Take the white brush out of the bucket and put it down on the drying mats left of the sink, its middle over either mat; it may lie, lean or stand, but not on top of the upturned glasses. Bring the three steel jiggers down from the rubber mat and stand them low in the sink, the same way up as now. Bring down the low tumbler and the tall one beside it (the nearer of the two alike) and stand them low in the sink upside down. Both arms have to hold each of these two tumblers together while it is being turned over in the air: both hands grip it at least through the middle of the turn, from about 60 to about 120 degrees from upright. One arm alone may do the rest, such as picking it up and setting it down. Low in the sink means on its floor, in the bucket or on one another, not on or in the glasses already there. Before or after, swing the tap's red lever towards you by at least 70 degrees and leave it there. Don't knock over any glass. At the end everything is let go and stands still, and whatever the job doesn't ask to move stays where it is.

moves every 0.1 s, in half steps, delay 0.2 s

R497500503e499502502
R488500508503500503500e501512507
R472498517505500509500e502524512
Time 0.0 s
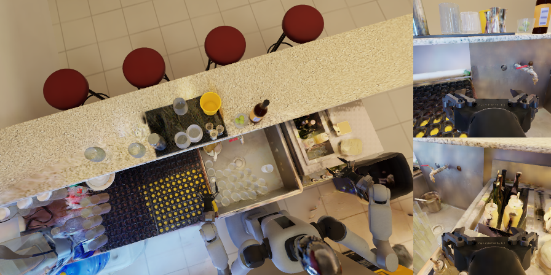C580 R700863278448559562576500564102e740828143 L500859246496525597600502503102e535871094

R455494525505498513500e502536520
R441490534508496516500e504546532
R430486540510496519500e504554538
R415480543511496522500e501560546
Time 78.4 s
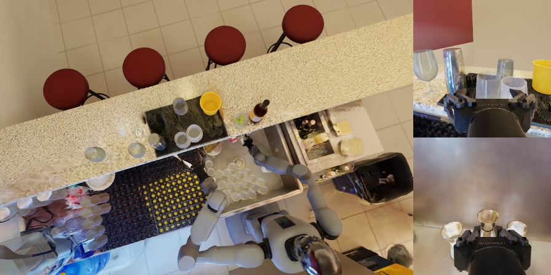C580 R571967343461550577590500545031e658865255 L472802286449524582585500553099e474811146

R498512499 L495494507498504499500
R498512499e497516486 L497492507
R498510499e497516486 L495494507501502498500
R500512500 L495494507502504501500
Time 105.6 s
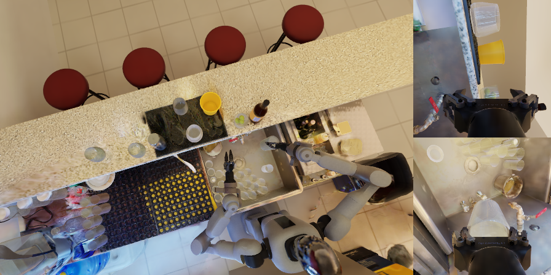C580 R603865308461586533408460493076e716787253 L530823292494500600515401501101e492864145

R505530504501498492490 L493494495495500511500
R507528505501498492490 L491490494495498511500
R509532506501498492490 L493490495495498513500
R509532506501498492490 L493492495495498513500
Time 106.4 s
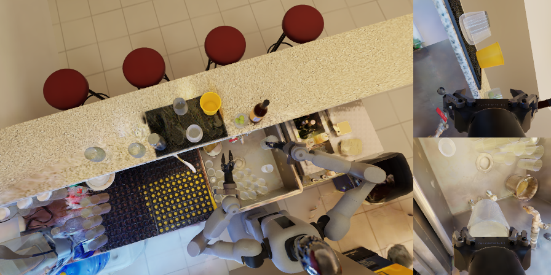C580 R605876311468588535405470489076e712790257 L527821290492506599530405508101e486856146

R509532506504498491490 L491490494495498513500
R507532503501498492490 L493492495495498511500
R509530506501498492490 L493494495495498511500
R508530507501498492490 L495494496497498512500
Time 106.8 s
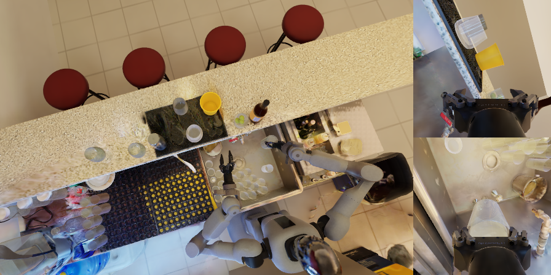C580 R607882313472589536404475487076e709790258 L525819289490509599538408512101e484852147

R507532505501496492490 L493492497495498511500
R507532505501496492490 L493494495495500513500
R509532506501498492490 L491492494495500513500
R509530506501498492490 L491494496495498511500
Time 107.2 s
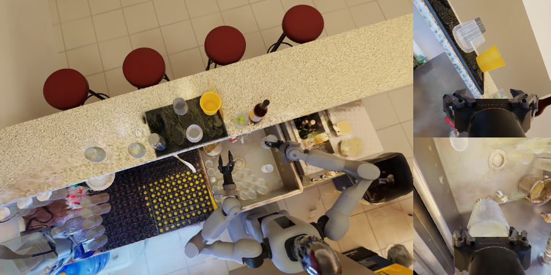C580 R608887314475590537403480485076e707791260 L524818288488511599545412515101e482849148

R507530505500498494490 L493492497495498511500
R506532507500498494490 L493494497495498511500
R506532507503498493490 L491492496495498511500
R507532505503498493490 L491494494495498513500
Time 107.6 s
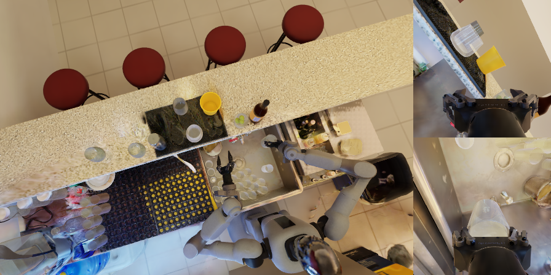C580 R609893316479590538403484484076e705793262 L522817287486513598551416519101e481846148

R507530503500498494490e490518509 L493494497495498511500
R507530505500498494490e490518509 L493494497495498511500e498498510
R504530506500498494490 L491496496495498513500
R503530508500498494490 L490494498495498511500
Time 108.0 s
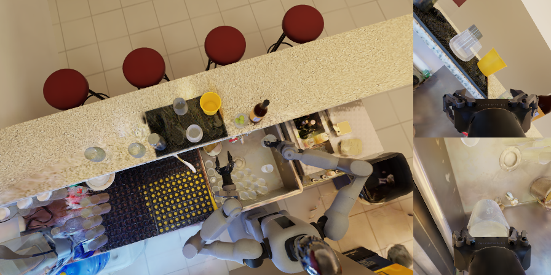C580 R610898317482590539402488482076e702795263 L520816286483516597558422523101e480843150

R505532509500498494490 L490494498495498511500
R506530507502498494490 L490494498495498511500
R505530504 L488496497495498511500
R505532504500498494490 L487496499495496511500
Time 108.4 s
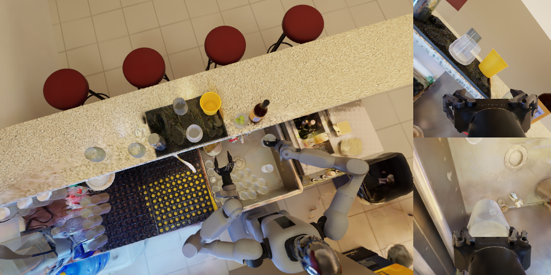C580 R611903319484591539402491481076e700797265 L519815286481517597563427526101e479842151

R504532506500500494490 L487496499495496513500
R503532508500498494490 L492496499495498511500
R505530509 L490496498495498511500
R504530506502500496490 L487498499495496511500
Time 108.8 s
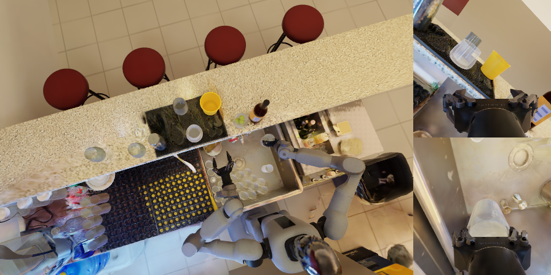C580 R611909321486591540402494480076e697800266 L517814285477519596569434530101e479840153

R504530506502500496490 L485496500495496511500
R502532505500498496490 L489496500494498510500
R503532508 L487496499494498510500
R503530508502498496490 L489498500495498511500
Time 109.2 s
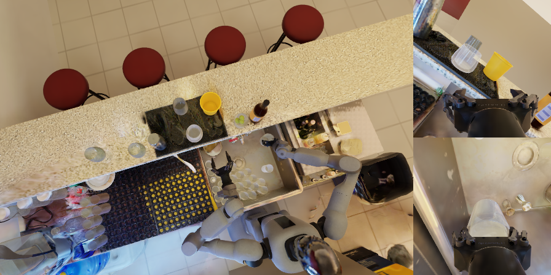C580 R611915323488590541402496480076e695802268 L515813285474520594573441533101e478839155

R504530506 L489498500495498511500
R501530507500500496490 L489498500495496511500e494480504
R501532507 L487496501495496511500e493478506
R500532506 L485498500495496511500
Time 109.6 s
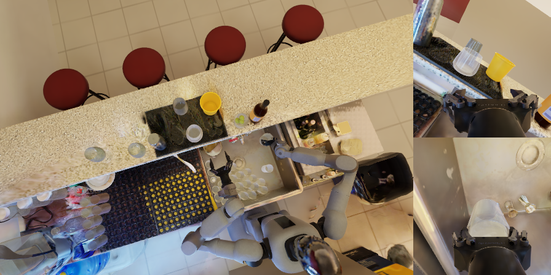C580 R612920324489590541402497479076e692805269 L513813284471522593577448536101e478838156

R502530505502498496490 L487498499495496511500
R501528507 L489498500494498510500
R499530508 L491496501495498511500e496484505
R501532509 L487496501495496511500e496482505
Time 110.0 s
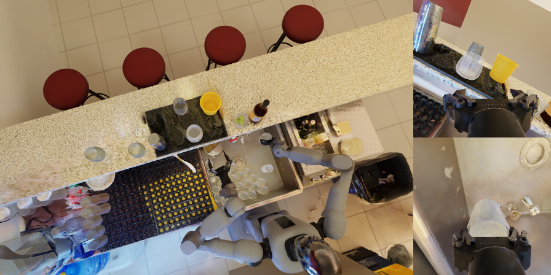C580 R611926326490590541402499478076e689808270 L511812284467522592580456540101e477835158

R501532509 L485498500495496511500
R501528507 L487498501495498511500
R501528507 L487500501494498510500
R499530508 L487498501495496511500
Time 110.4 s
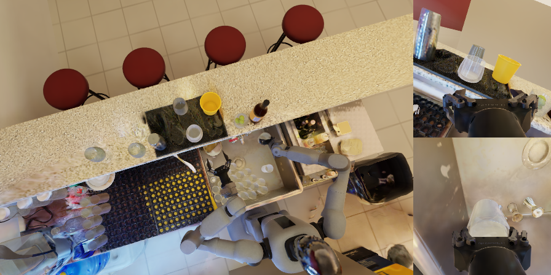C580 R611931328490590541402499478076e687811271 L509811284464523590583463542101e477833159

R499530508 L487496501495496511500
R499530508 L488498502494498510500e496482505
R501528509 L488496502495498511500e495478502
R501530507 L486498503495496511500
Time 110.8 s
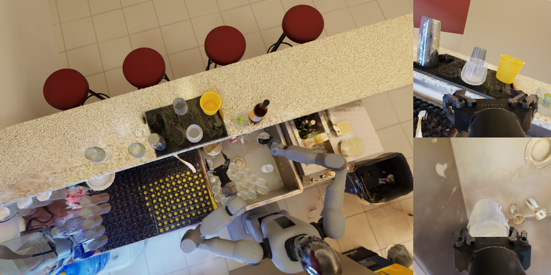C580 R610937330490590541402499478076e684814271 L507811284460523589585472545101e477832161

R499530508 L486500503494496510500
R499530508 L485496505494496510500
R499530508 L484496507495496511500e498484506
R501528507 L486498507495498511500e497480501
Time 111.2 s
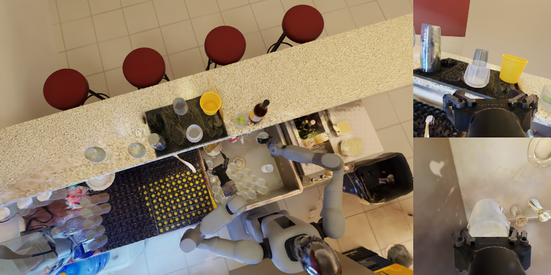C580 R610942331490590541402499478076e681818272 L504811285457523587586480548101e476829162

R501530507 L482498508495498511500
R500530506 L481496510494498509500
R500532506 L480496511494496509500
R500532504 L481496514496496509500
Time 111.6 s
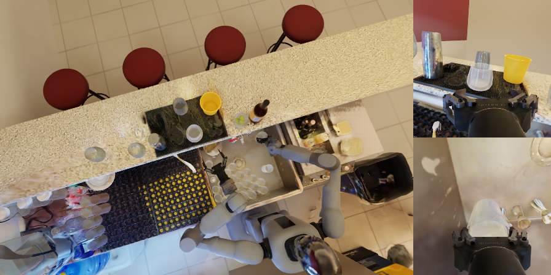C580 R609948333490590542402499478076e679822272 L502810286454523586586488550101e476827164

R500528504 L484498513495498507500e498482506
R501530503 L483498515496498505500e497476503
R501530503 L479494515498498506500
R501532503 L480498518496498505500
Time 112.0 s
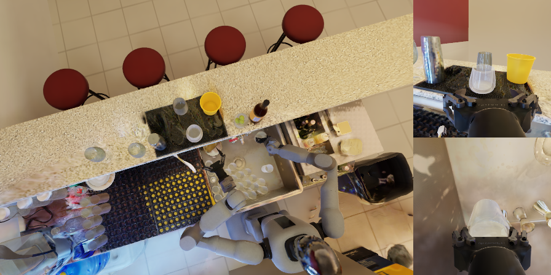C580 R609953334490590542402499478076e676826271 L499809288451523584586495551101e476825166

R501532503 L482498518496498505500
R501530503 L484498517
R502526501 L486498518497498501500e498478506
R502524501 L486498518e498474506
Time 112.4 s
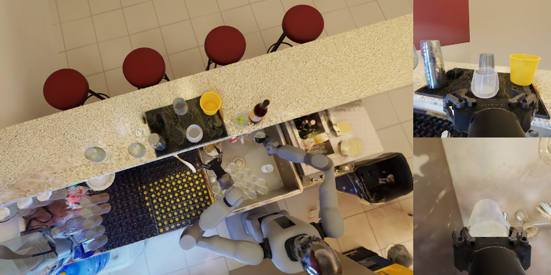C580 R609958335490590542402499478076e674829271 L495809291449523583585498552101e476824167

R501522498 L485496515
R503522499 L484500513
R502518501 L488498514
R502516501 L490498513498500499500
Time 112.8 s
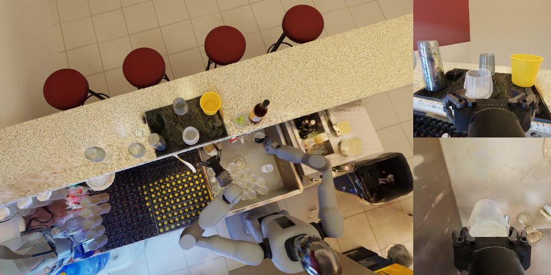C580 R609963335490591541402499478076e671833270 L493808295449524583585499553101e476820168

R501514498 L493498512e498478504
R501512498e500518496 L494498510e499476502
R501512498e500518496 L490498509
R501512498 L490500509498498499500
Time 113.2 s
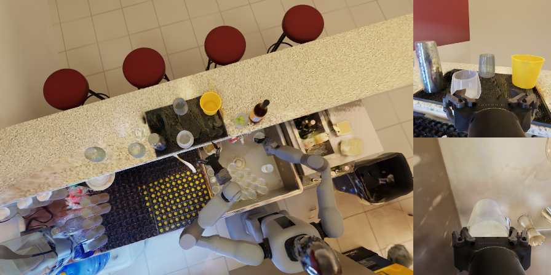C580 R609966335490590542402499478076e670835270 L492808297449524583585499552101e476819169

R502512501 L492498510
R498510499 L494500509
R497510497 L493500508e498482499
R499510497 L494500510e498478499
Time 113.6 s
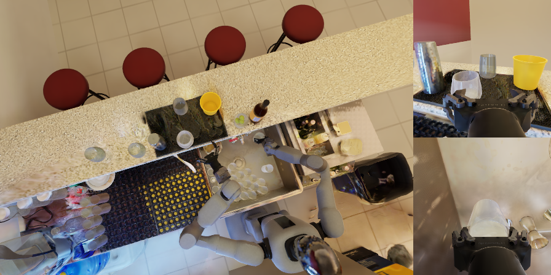C580 R609969336490590542402499479076e670837269 L490808299449525582585499553101e476817170

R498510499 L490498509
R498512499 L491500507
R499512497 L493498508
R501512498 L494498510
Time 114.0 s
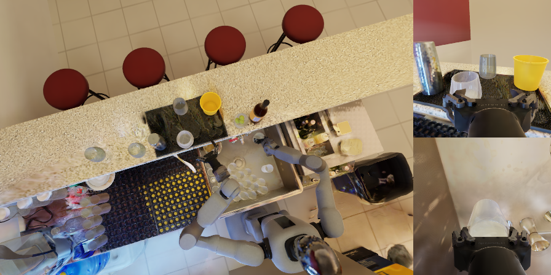C580 R609970335490590542402499479076e669839269 L489808300449525582585500553101e476815170

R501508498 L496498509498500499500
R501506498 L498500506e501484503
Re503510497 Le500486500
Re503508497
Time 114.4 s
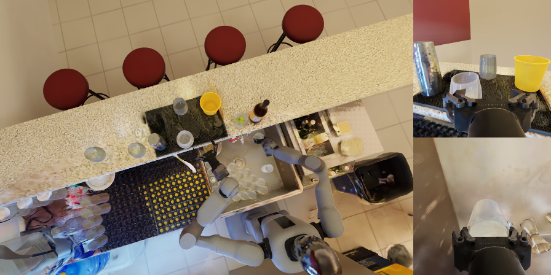C580 R609972335490590542402499479076e669840268 L488808302449526582585500553101e476815170

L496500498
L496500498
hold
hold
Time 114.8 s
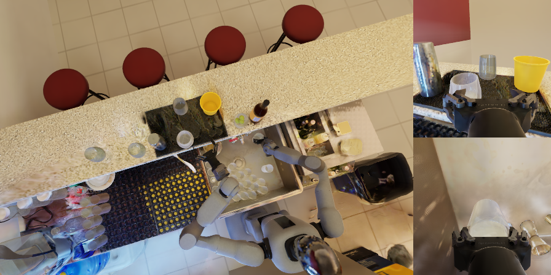C580 R609973335490591541402499478076e669841268 L488807302449526582585499553101e476813170

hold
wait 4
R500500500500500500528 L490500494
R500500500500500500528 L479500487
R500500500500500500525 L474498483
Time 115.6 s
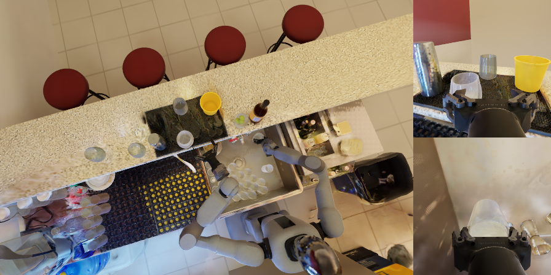C580 R609972335490590542402500478076e669841268 L488808302449526582585499553101e475813169

R501502498500500500509 L481498484
L481500484
R502494494 L480502485
R503488493 L478502485
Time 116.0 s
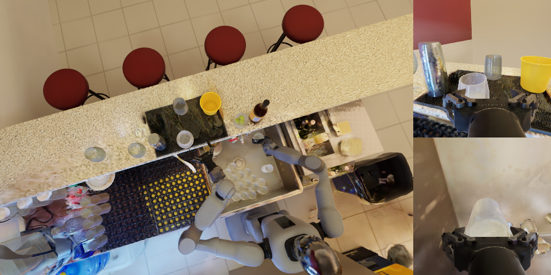C580 R609972335490590542402500478102e669841268 L483807299448526582584499554101e475813164

R503484493 L477500486
R503484493 L477500486
R501486492 L479500487
R501484492 L478504500
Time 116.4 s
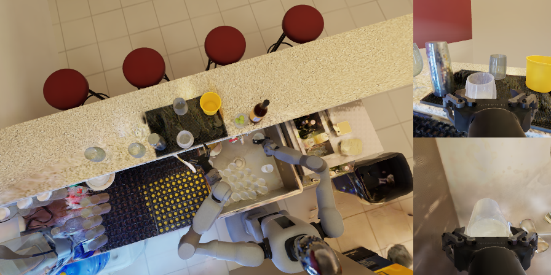C580 R609970334490590542402500478102e671839269 L478808296449526582585499553101e474813158

R501482492 L481506514
R501482492 L479510520
R499482491 L482510523
R499486493 L484508517
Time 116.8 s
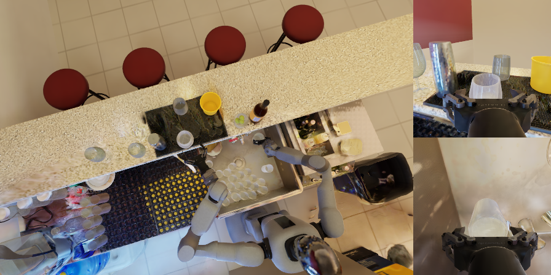C580 R610967333491590542402500478102e673837269 L473808296449526582585499553101e474813156

R500484494 L486510518
R501480492 L486510523
R502476490 L487512527
R500480489e518494499 L488508525e500492515
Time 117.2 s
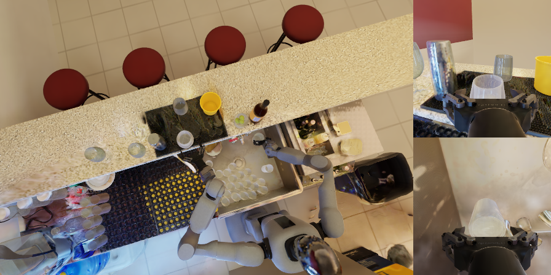C580 R610964331491590542402500478102e675834270 L470810300449526582585499553101e474813158

R497478490e515494500 L488508523e501490513
R496476490 L487502521
R492472488 L487504521
R493470491 L489504521
